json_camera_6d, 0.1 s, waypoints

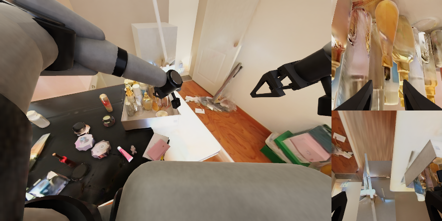R 314 -63 338, -19 32 93, -92 28 -28, 89. L -40 -92 582, -49 18 85, -69 51 -50, 34. Base. Camera 508, 1 -70 -71
{"right": {"position": [0.314, -0.063, 0.338], "rotation": [0.349, 0.905, -0.242, -0.919, 0.280, -0.279], "gripper": 0.089}, "left": {"position": [-0.040, -0.092, 0.582], "rotation": [0.532, 0.838, 0.123, -0.693, 0.514, -0.505], "gripper": 0.034}, "base": [0.000, 0.000, 0.000]}

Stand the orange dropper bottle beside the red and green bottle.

{"right": {"position": [0.313, -0.062, 0.338], "rotation": [0.355, 0.902, -0.247, -0.915, 0.282, -0.288], "gripper": 0.089}, "left": {"position": [-0.055, -0.088, 0.604], "rotation": [0.534, 0.838, 0.110, -0.697, 0.510, -0.503], "gripper": 0.035}, "base": [0.000, 0.000, 0.001]}
